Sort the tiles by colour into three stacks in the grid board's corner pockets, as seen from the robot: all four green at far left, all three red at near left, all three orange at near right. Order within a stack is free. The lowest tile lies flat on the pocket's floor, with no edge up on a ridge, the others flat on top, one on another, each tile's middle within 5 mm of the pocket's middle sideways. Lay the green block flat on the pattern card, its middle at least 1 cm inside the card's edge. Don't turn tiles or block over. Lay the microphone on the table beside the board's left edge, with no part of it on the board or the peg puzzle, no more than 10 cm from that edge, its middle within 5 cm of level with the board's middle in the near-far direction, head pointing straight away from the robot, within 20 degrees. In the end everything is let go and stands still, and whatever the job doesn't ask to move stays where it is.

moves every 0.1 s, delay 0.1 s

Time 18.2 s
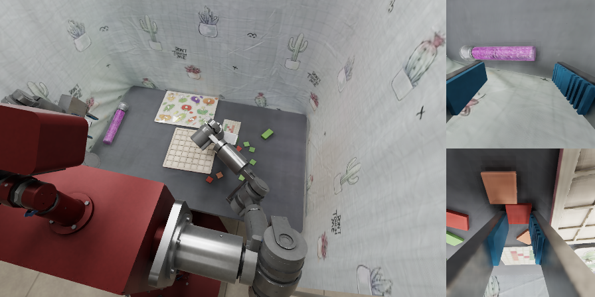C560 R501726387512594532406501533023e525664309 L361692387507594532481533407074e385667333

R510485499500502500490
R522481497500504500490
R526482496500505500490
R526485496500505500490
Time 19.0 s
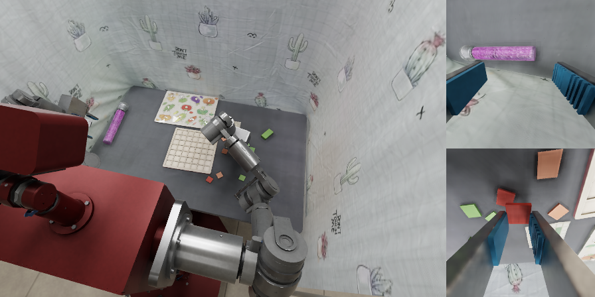C560 R513715385515594530409501542023e533663309 L361692387507594532481533407074e385667333

R509502499500504500490
R509502498500504500490
R508502498500504500490
R507502499500503500490
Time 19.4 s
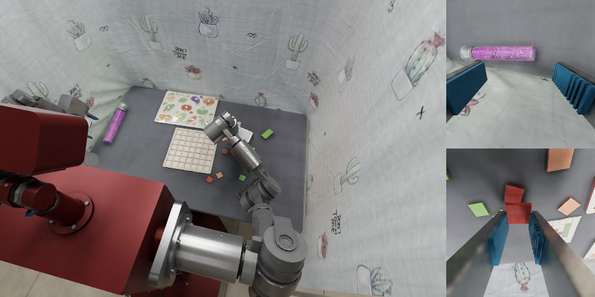C560 R517715385517594530412501547023e534663309 L361692387507594532481533407074e385667333

R506502499500505500490
R506502499500507500490
R504501499500505500490
R503502499500505500490
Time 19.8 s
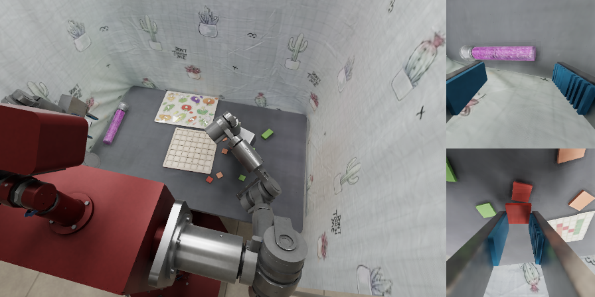C560 R520716384519594529416500554023e534663309 L361692387507594532481533407074e385667333

R504503499500506500490
R503503499500506500490
R502501500500504500490
R500502500500503500490
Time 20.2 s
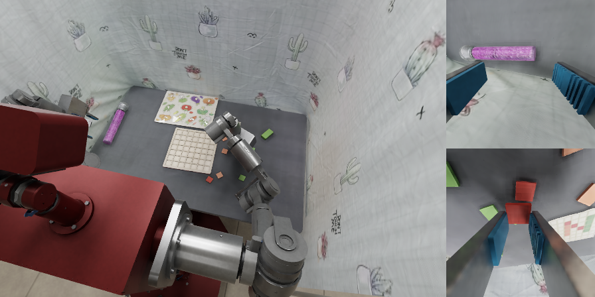C560 R521717384521594527421500561023e533663309 L361692387507594532481533407074e385667333

R500504499500505500490
R500504499500505500490
R500502500500504500490
R499503500
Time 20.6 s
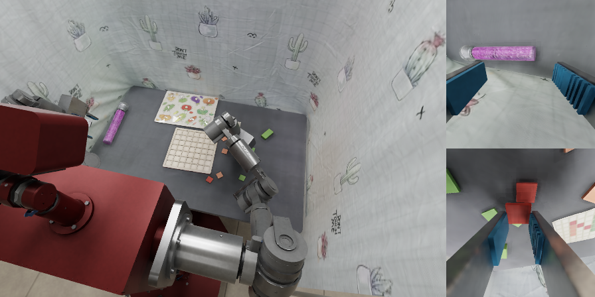C560 R521718383523594525425501566023e532663309 L361692387507594532481533407074e385667333

R499503500
R498503500
R498503500
R498503500
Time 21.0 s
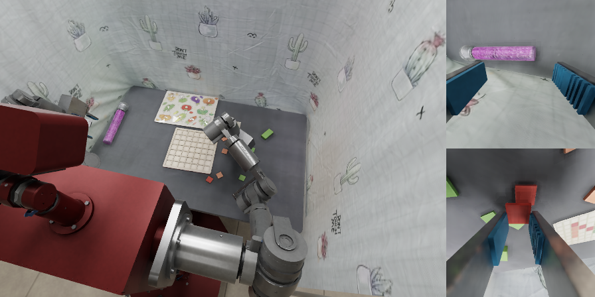C560 R521719383523594525426500567023e531664309 L361692387507594532481533407074e385667333

R498504500
R499503500
hold
hold
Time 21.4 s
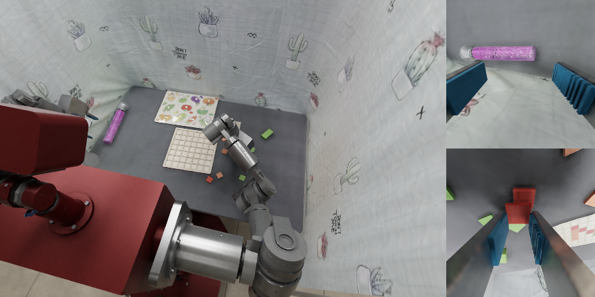C560 R520721383523594525426500567023e530664309 L361692387507594532481533407074e385667333

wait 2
R498503500
R495507500500501500490
R495507500
R496507500
R497505500
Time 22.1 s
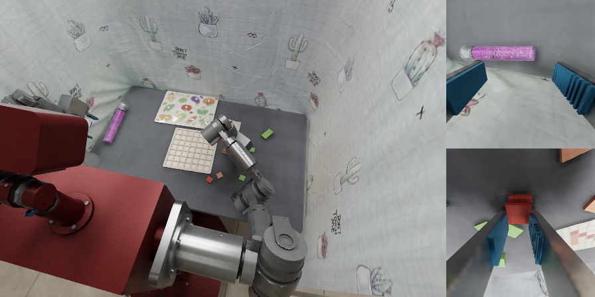C560 R519723383523594525427500568023e529664309 L361692387507594532481533407074e385667333

R498503499
R499502500500500500514
R500501500500500500513
hold
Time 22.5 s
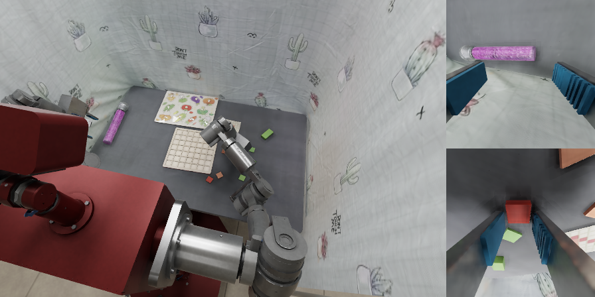C560 R518725383523594525427500568033e528665308 L361692387507594532481533407074e385667333

hold
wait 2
R500502500
R501504501
R500502501500500500479
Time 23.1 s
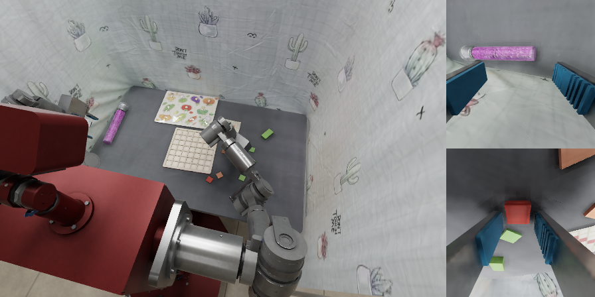C560 R518725383523594525427500568035e528665308 L361692387507594532481533407074e385667333

R500500500500500500479
R500500500500500500492
R500500500500500500492
R500500500500500500492
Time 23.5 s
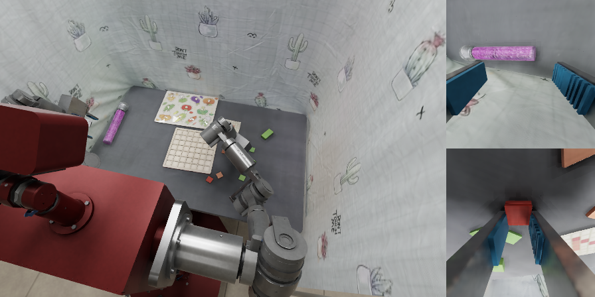C560 R518725383523594525427500568023e528665308 L361692387507594532481533407074e385667333

R500495500
R499490500
R492485492
R485481484
R479478476500498500490
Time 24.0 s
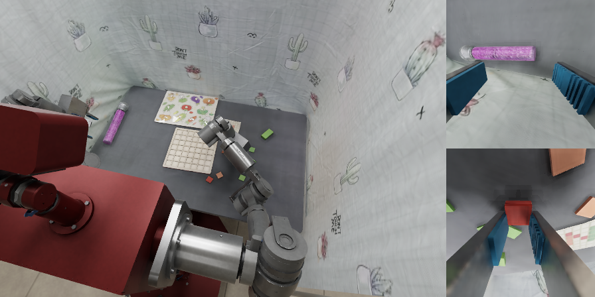C560 R516720381524594525427501568023e528665308 L361692387507594532481533407074e385667333

R475475470e496504497
R478479476
R485485483500498500490
R488491487
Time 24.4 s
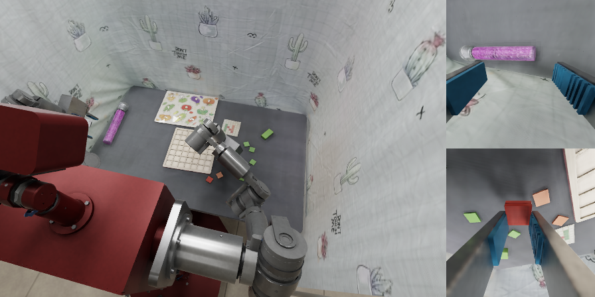C560 R507711371523594526425500566023e526666307 L361692387507594532481533407074e385667333

R491495489
R492496490500499500490
R492496491
R492498491500499500490e502499501
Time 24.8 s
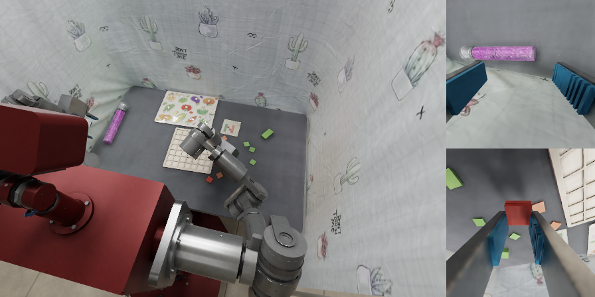C560 R503708366523594526424500565023e524667306 L361692387507594532481533407074e385667333

R491501490500498500490e503499501
R491502490
R492501491
R492503490499499500490
